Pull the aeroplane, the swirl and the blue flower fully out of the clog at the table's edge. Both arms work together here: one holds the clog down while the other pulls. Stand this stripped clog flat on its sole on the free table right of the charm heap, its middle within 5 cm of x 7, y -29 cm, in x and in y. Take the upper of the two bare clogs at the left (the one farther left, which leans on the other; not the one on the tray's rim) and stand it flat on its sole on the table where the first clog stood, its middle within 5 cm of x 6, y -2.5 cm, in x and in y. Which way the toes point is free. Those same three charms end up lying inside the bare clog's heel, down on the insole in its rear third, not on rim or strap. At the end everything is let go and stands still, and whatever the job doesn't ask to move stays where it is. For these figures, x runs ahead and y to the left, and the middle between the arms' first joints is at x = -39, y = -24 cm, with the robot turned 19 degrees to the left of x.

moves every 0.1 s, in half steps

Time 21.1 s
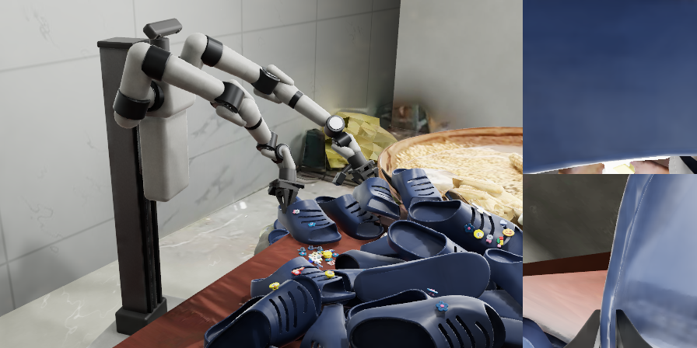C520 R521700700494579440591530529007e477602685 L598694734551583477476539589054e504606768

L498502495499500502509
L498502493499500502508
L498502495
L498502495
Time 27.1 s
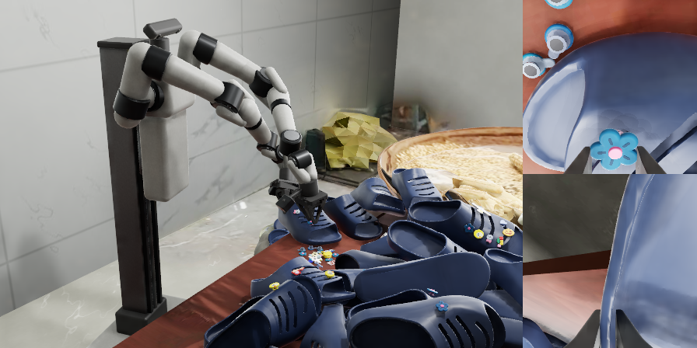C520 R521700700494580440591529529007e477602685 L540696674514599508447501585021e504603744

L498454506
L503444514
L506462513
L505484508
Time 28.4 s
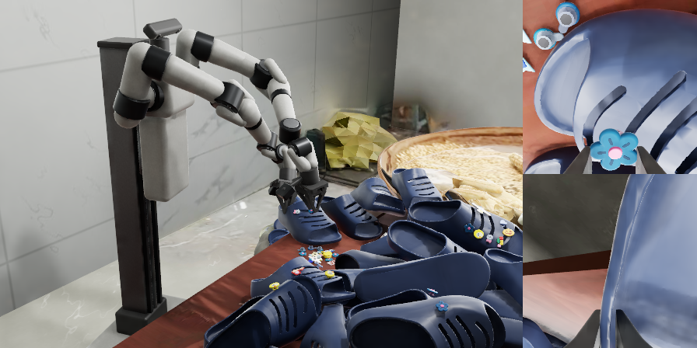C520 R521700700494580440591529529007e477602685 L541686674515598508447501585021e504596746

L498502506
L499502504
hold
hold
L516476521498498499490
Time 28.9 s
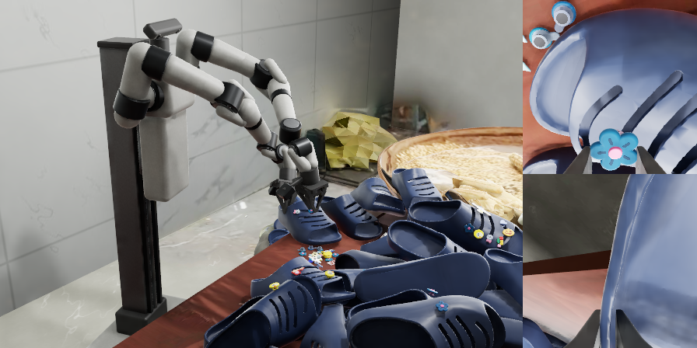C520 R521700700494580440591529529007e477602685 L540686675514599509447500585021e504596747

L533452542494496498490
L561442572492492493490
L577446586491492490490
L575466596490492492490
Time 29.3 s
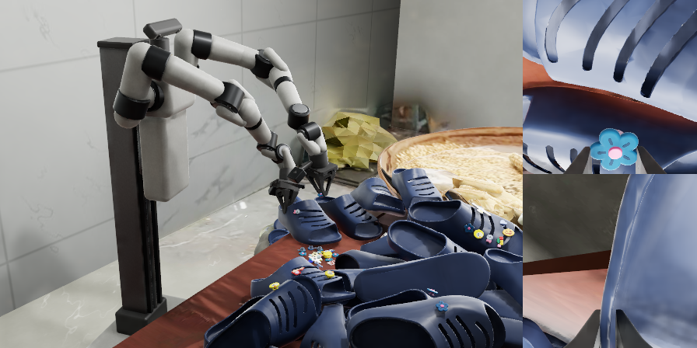C520 R521700700494580440591529529007e477602685 L549678687516599507443503582021e504590757

L573474595490492492490
L570486599490494492490
L571490597488494491490
L572502599488492491490
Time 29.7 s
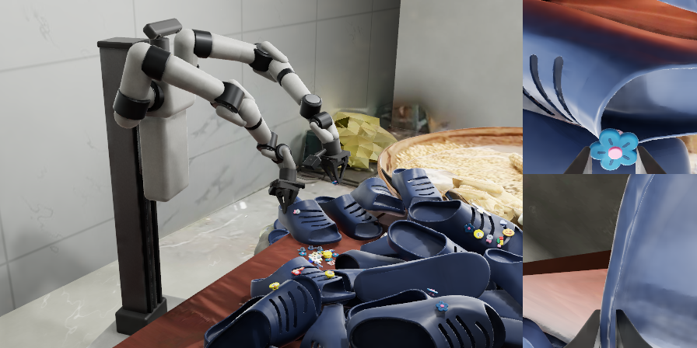C520 R521700700494580440591529529007e477602685 L563675708520598500439512578021e501587771

L572510604488490491490
L564524603490492492490
L565528601490494492490
L561528595490494492490
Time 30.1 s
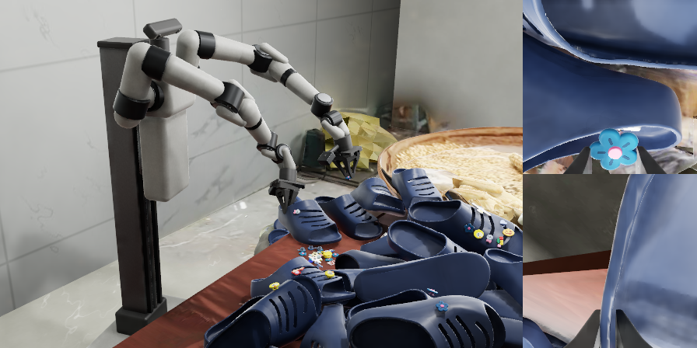C520 R521700700494580440591529529007e477602685 L576679728524597495435521573021e500590778

L556528591492494493490
L545536568494496493490
L539540549496498494490
L527550519
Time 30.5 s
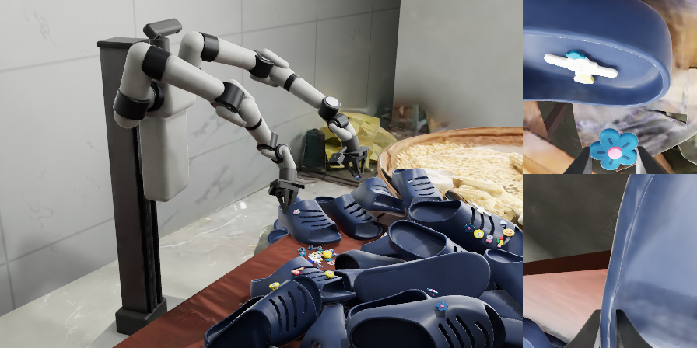C520 R521700700494580440591529529007e477602685 L586686744528596494432525569021e500595779

L518556492
L512554474496506500490
L510550474496504500490
L510540485
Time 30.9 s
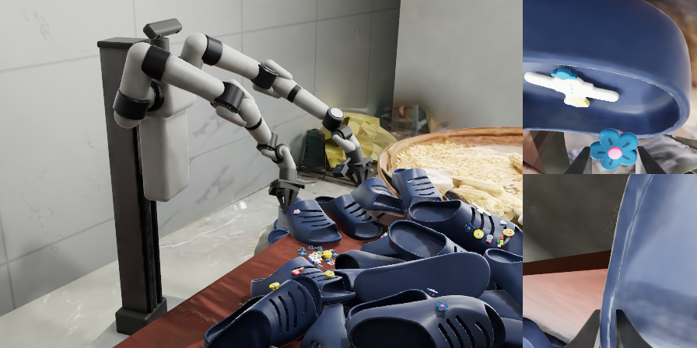C520 R521700700494580440591529529007e477602685 L589695743528596492432525569021e503603774

L507534486
L504520484
L503506486
L502498488499504497514
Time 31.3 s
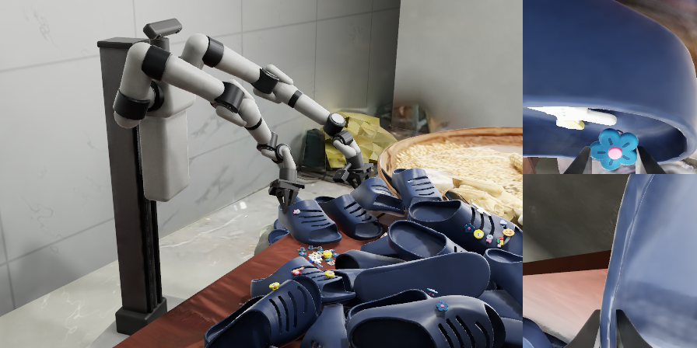C520 R521700700494580440591529529007e477602685 L589700742527596492432525569021e504606771

L503496491499504497509
L503496491499504497508
L503498492
L503496491
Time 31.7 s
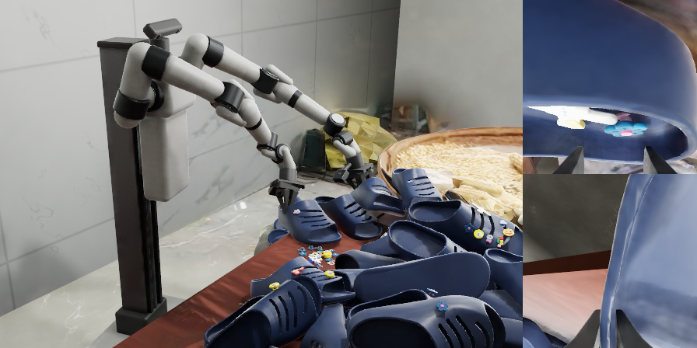C520 R521700700494580440591529529007e477602685 L589700742528596492432525569029e504606771

L503496491
L503496491
L503498492
L503498491
L503496492
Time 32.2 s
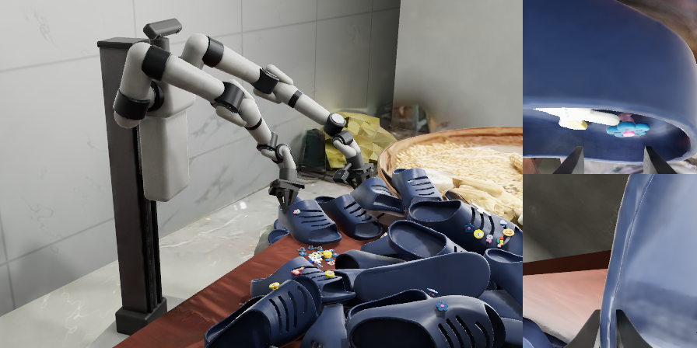C520 R521700700494580440591529529007e477602685 L589700742528596492433525569029e504606771

L502496494
L502498494
L501500496
L500498494
L502496494
L501498496
L501498496
L501498496
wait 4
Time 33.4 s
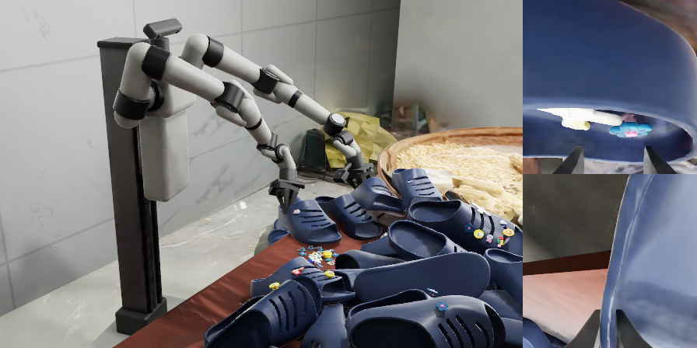C520 R521700700494580440591529529007e477602685 L590700742528596492433526570029e503605771

L491470501
L482438504
L479414505502498501500
L482408515507498498500
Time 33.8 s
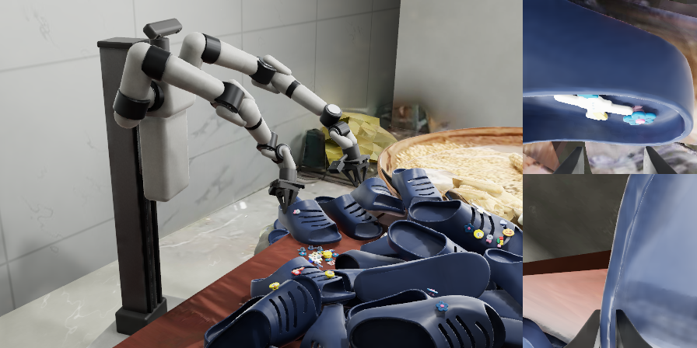C520 R521700700494580440591529529007e477602685 L585689738528595490436527572029e502598776

L465432479516510502500
L450454439525520507500
L444464411528526510500
L439468399528528510500
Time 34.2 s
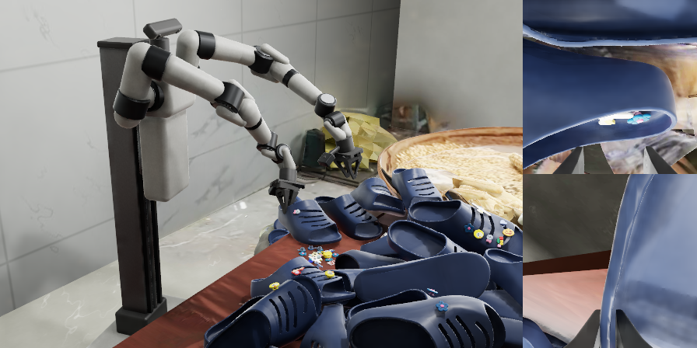C520 R521700700494580440591529529007e477602685 L577681730523597500443513581029e500590776

L443468406530528507500
L440474414530528507500
L431482421529528509500
L427486426531528509500
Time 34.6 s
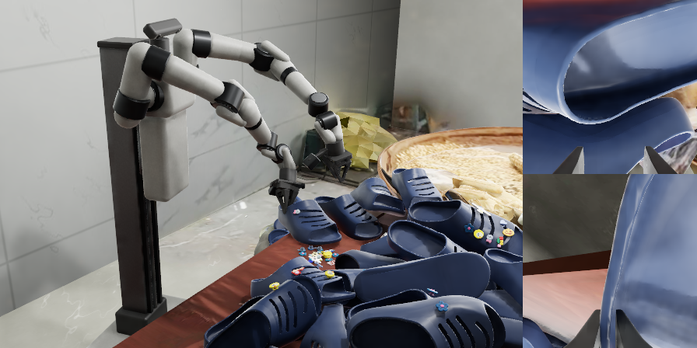C520 R521700700494580440591529529007e477602685 L563675711519597517462491592029e502586766

L423492433531528509500
L417496435530528507500
L411502441530530507500
L407506446531530509500
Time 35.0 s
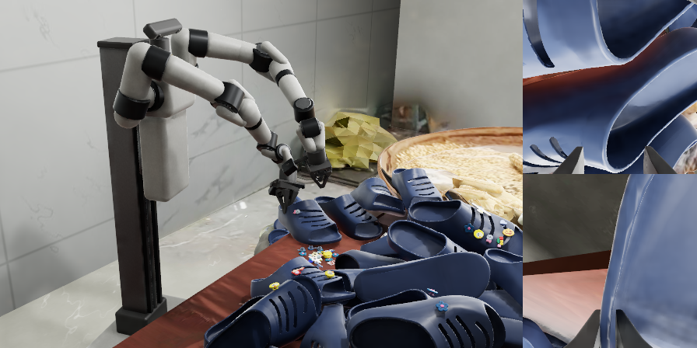C520 R521700700494580440591529529007e477602685 L546675699518593532482471594029e503585755

L414508451531528509496
L417512452531528509500
L434532460521520506500
L450548467512510502500e489512436
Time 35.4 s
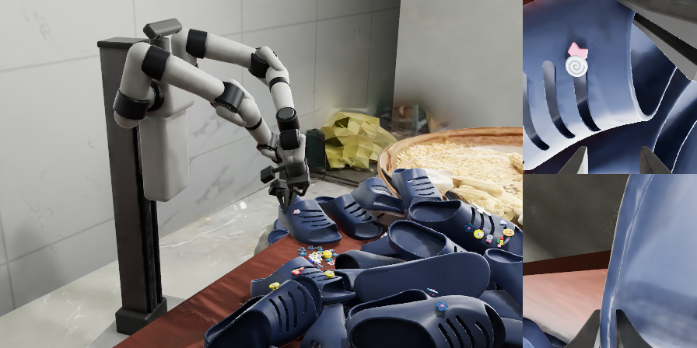C520 R521700700494580440591529529007e477602685 L531679689521587544499455590025e502587744

L470558484506502500500e490514447
L485554484
L494526481
L496512494
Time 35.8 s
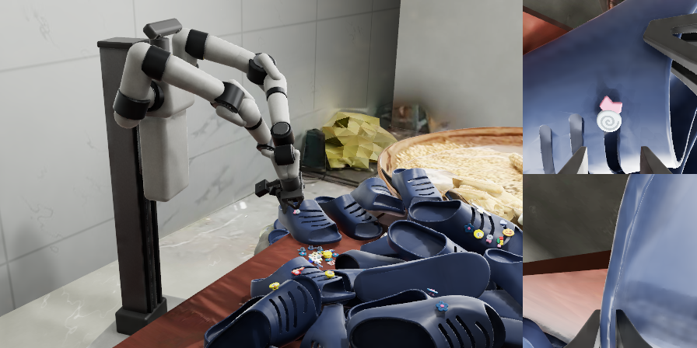C520 R521700700494580440591529529007e477602685 L528687687520587546500453588025e501591737

hold
hold
hold
L504516506500502500500
L507534511
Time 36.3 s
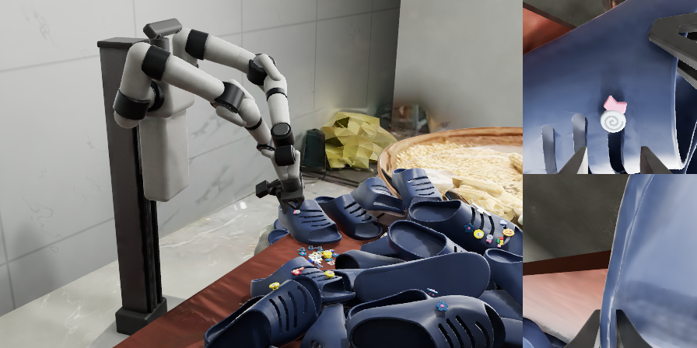C520 R521700700494580440591529529007e477602685 L529688687521587545499454589025e501591737

L505538517
L500532517
L500520511e495500490
L503516510e496496488
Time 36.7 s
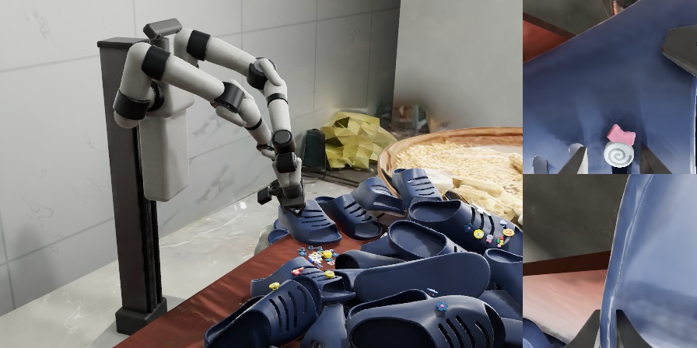C520 R521700700494580440591529529007e477602685 L530694690522587545500454589025e501594737

L499510508
L499510508
L498508510
L498508510
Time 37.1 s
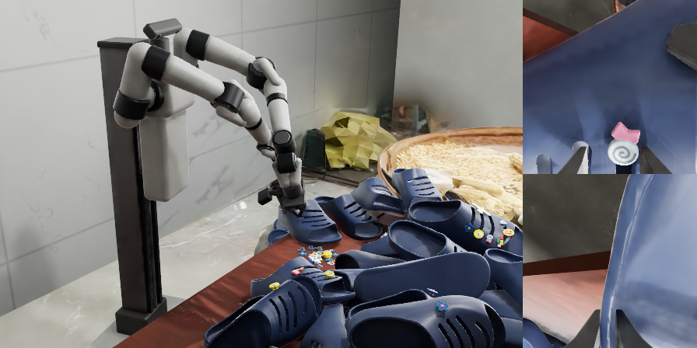C520 R521700700494580440591529529007e477602685 L531695689522587545500454589025e501593736

L498508510502502501475
L498508510502500501475
L494506504499500502487
L494508504499500502488
L495508502499500502488
L494508504
L492502499
L491494497
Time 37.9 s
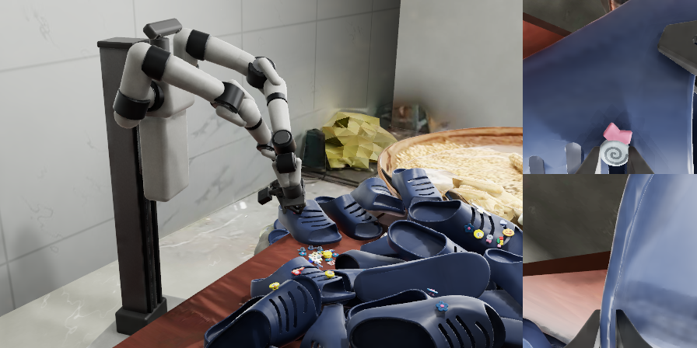C520 R521700700494580440591529529007e477602685 L531694690523586546500453588013e501593736

L488486491
L488482491
L485476488e492476486
L487470484e490472486
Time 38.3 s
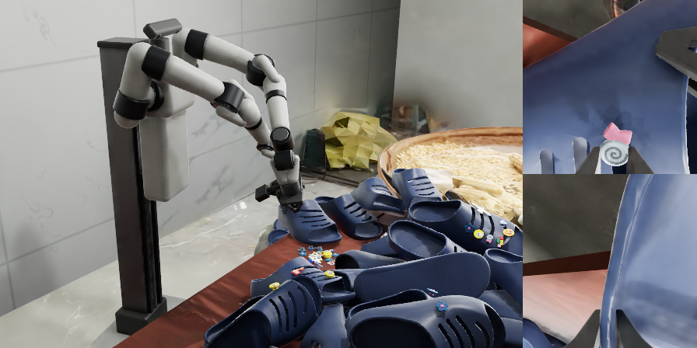C520 R521700700494580440591529529007e477602685 L529692689521587545501454589013e500591735

L498454489
L498446495
L496462499
L504482506
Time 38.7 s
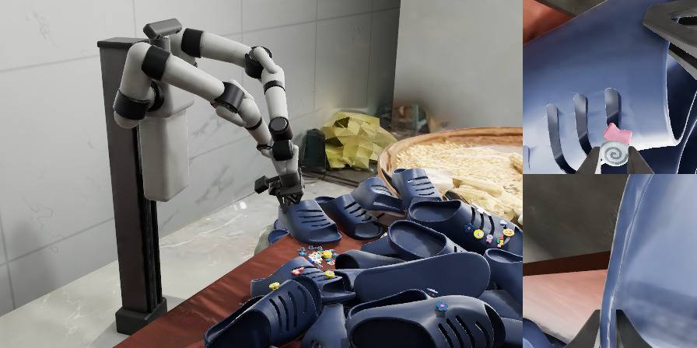C520 R521700700494580440591529529007e477602685 L529684685523587543501455589013e499585735

L501496509
L497500508
L497500508
L497500508
L497498508
L497498508
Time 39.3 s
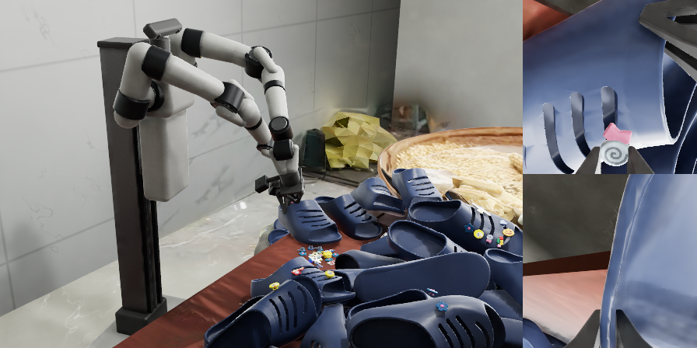C520 R521700700494580440591529529007e477602685 L529683686523587544501455589013e499585735

L498500506
L499500504
L498500506
L498500506
L500498504
L500498504
L499500504
L499500504
L499498504
L499498504
L499498504
L499498504
L499498504
hold
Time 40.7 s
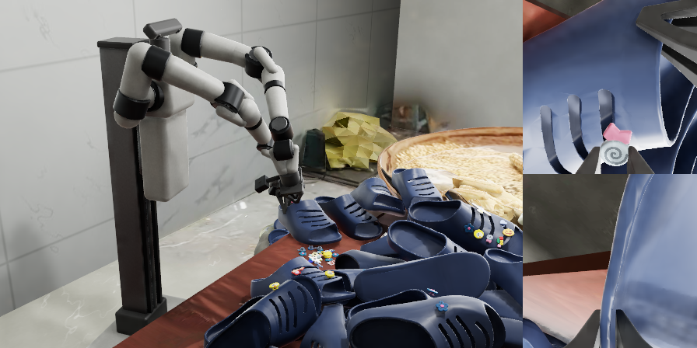C520 R521700700494580440591529529007e477602685 L529683686523587545501454589013e499585735

hold
hold
hold
L531486503494498500490
L563472504488494498490
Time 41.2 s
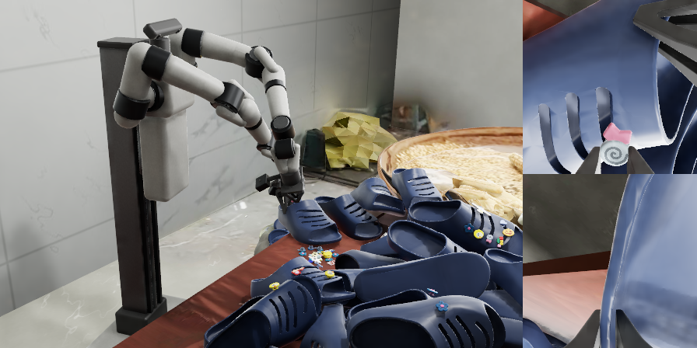C520 R521700700494580440591529529007e477602685 L531682687521587544501455589013e499584737

L597466527479488492490
L605466543476486491490
L604472564473486492490
L599476571471486491490
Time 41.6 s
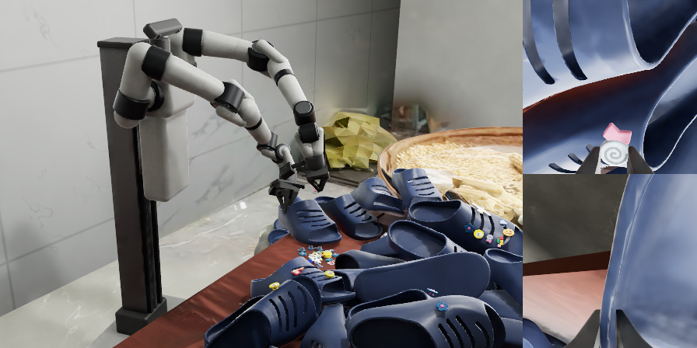C520 R521700700494580440591529529007e477602685 L549676695520593530491471595013e500581746

L593486583472486490490
L589490587472486490490
L582500590469484491490
L579508593467484490490
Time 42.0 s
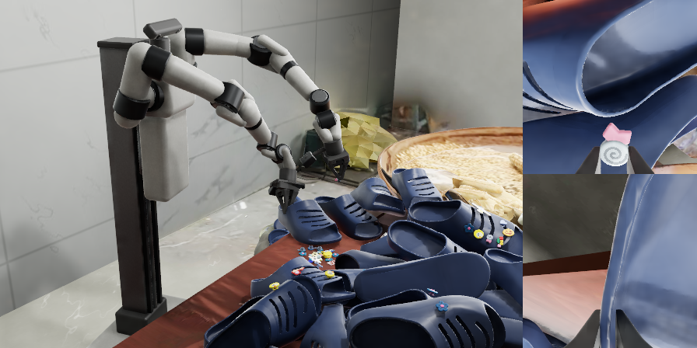C520 R521700700494580440591529529007e477602684 L566674711525596512479493598013e500580760

L567524602469484491490
L562528602469484491490
R495468496 L555528593470484493490
R491436490 L551528587473486492490
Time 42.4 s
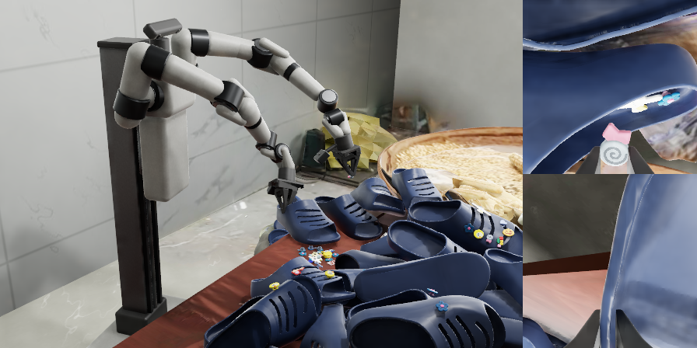C520 R519698700493580440590531530007e477599683 L579678730530595495469515594013e500584770

R483428460498496499494 L540538566479490494490
R483434430498492495494 L533546549484494496490
R467464398497490497494 L525554520492498499490
R466480385498490495494 L517558494
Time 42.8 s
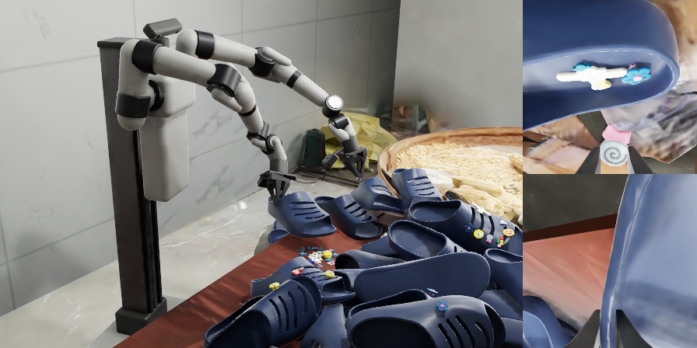C520 R514689690497580441589530536007e475587673 L586685742533594489463523590013e501591771

R462492384497488497494 L509556471
R461492387497486497494 L507552470
R463490392500486496494 L507542481
R461490394499486497494 L506536489
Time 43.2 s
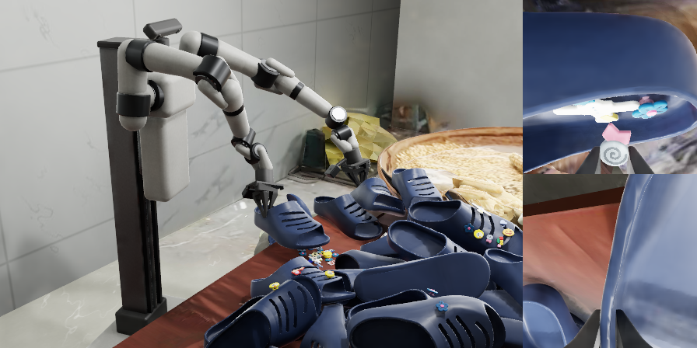C520 R504689666504580440585529544007e467579657 L588695739532594488464524590013e504599764

R461492392499486497494 L503522486
R462490394499484497494e444470432 L499510487
R463490399499484497494e440474433 L499502487499504497514e500502504
R460492396499488497494 L501500492499502497509
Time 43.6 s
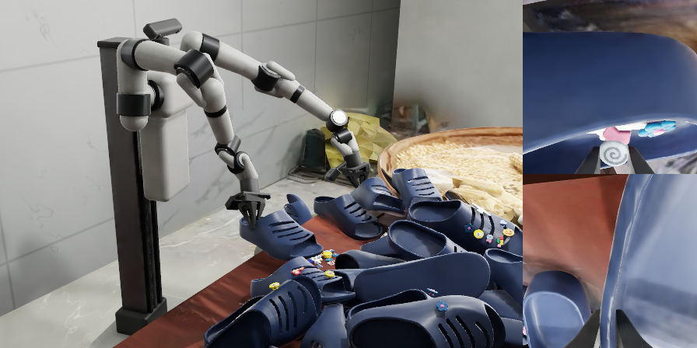C520 R497689648511580441580528553007e458574646 L588697737531594487465524590013e505601762

R464502408499490497494 L500502496500502500508
R474508426500490496494 L502502505
R486528458501492498494e473528458 L493478508
R494542476e484550458 L483456511
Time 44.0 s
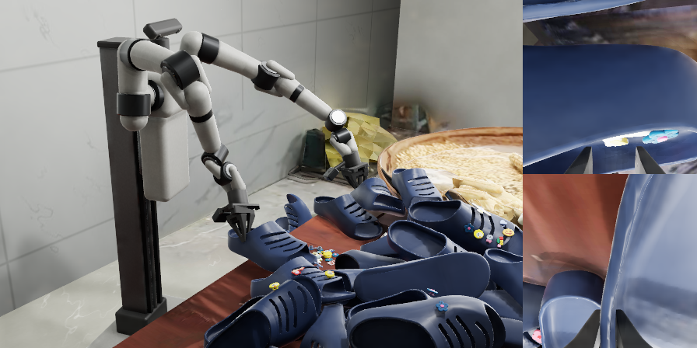C520 R490693632517579442576527559007e450574638 L585696736530594486466525591021e504600765

R493544489 L480456537503498492500
R495534492 L485464563506494483500
R505522498 L478490571507496486505
R514516497e489532479 L478506560507498488505
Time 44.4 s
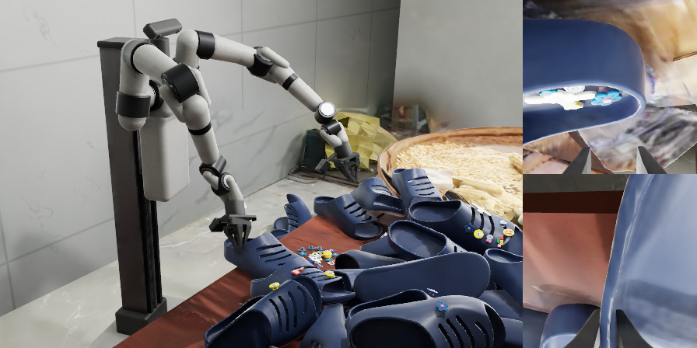C520 R488699631514580441576529558007e450581634 L581691746537592491465523591023e500591776

R512510496e482530474 L497516531503498491500
R506508500 L509526510
R497506501500498500524 L514518497
R496506505501498503524 L502512488
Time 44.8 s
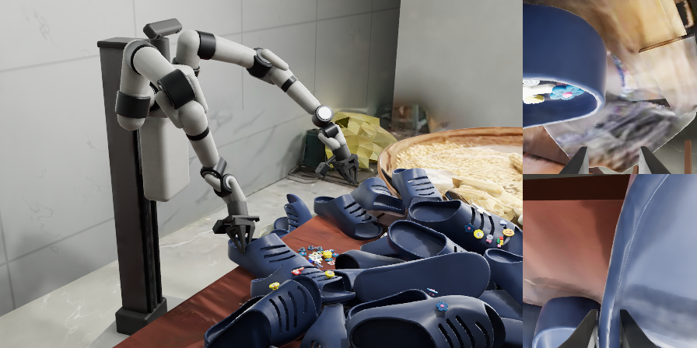C520 R490700631516579441577527558018e448584632 L582694751540592493464522590025e500592777

R499504504502498501519 L500504487
R504498500 L502500490
R504498500 L502500488
R504496500 L502500490
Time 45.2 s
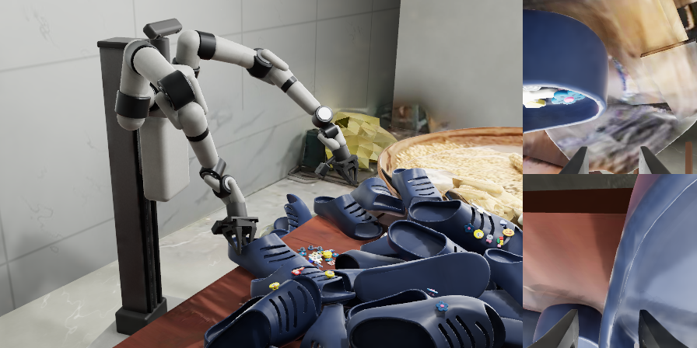C520 R489701631516580442577527558029e448584631 L582694751540592493464522590025e500593777

R506496500 L502500490
R504496500 L502500490
R504496500 L502500490
R504496500 L502500490
R505496498 L500500494
R505496498 L501500496
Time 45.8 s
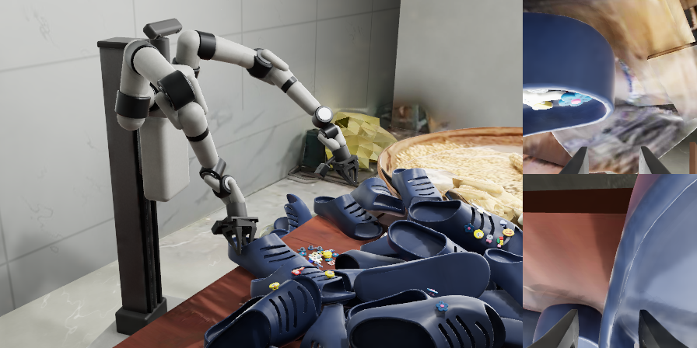C520 R489701631516580442577527558029e448584631 L582694750540591492465523591025e500593776

R504498501
hold
R504498500
R504498500
R504498500
R504498500
R504496500
R504496500
hold
R497476518 L506514496498498499500
R494452534 L511528493496496499500
R485432539 L509534493
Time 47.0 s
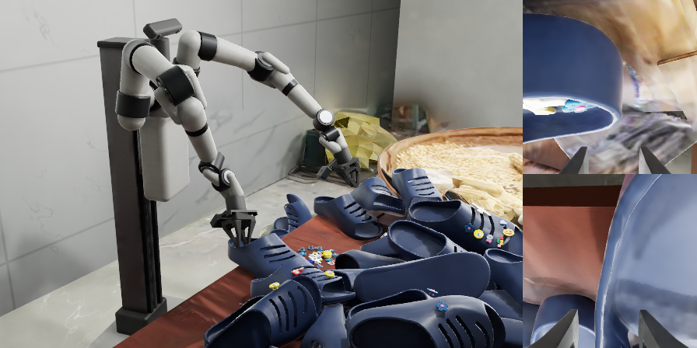C520 R488696636517580443576527560029e446580632 L583697749541591491464525590025e501596775

R479426527e455456488 L507532494
R466428500e433456479 L510524495
R464430482 L510522495
R466440477 L503514497
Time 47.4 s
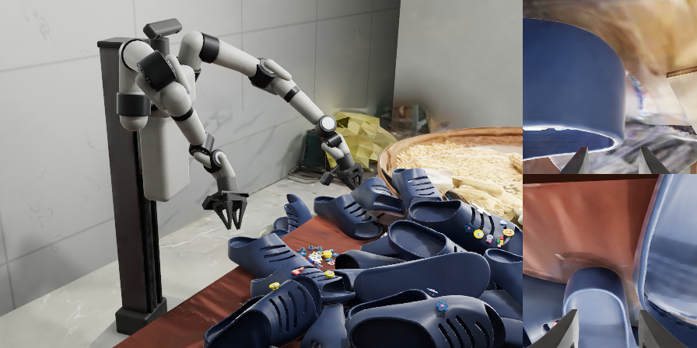C520 R482682637516580442576527558029e436571630 L586702748542590492464525590025e502600772

R473450479 L497508497
R486472491e454490487
R494490498e473506486
R496500500
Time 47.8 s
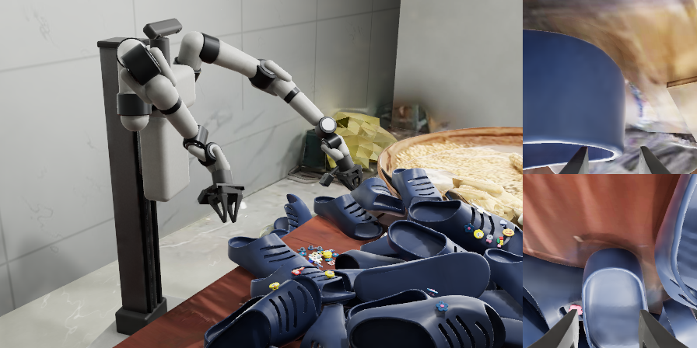C520 R480677634517579441577527558029e428567628 L586702748541591492464525590025e502601771

R496502505
hold
hold
hold
hold
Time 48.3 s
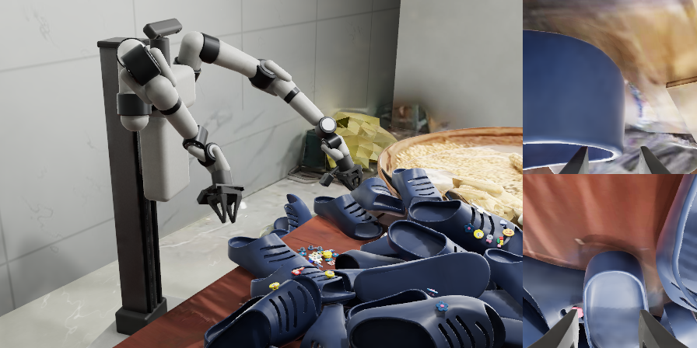C520 R479678634516579441577527558029e428568628 L586702748541591492464525590025e502601771

hold
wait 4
L501504498
L503510499
L501514496500500500496
